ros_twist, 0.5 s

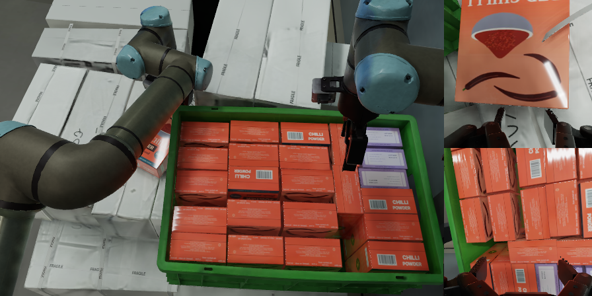R 548 -192 349, -23 -9 -97, 97 4 -23, 87. L 785 258 35, -18 -12 -98, 27 95 -17, 51. Camera 113 -30 1061, 48 10 -87, 21 -98 0

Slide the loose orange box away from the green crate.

right_twist: {linear: {x: -0.013, y: 0.043, z: 0.000}, angular: {x: 0.06, y: 0.14, z: -0.09}}
right_gripper: {position: 0.088}
left_twist: {linear: {x: -0.047, y: 0.013, z: -0.001}, angular: {x: 0.00, y: 0.00, z: 0.00}}
left_gripper: {position: 0.050}
